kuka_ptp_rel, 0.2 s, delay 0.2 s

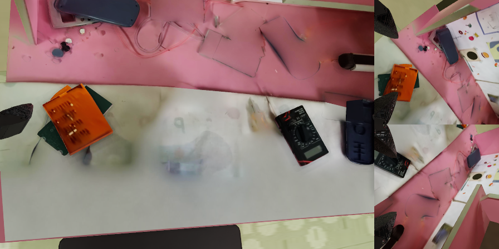R joints 19 -30 -30 -136 8 53 76, 371 -338 175, 52 48 -71, 70 -72 3, 92. L joints 15 35 23 -137 -7 64 -72, 387 310 166, 48 -49 -72, -70 -72 2, 92. Camera 154 197 719, 28 -26 -92, -8 -97 24

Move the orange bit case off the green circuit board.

R: PTP_REL {A1 -1.76, A2 -4.45, A3 2.92, A4 4.26, A5 -0.93, A6 -5.94, A7 2.73}
L: PTP_REL {A1 -3.70, A2 4.93, A3 -5.35, A4 4.89, A5 0.70, A6 -5.60, A7 -2.36}
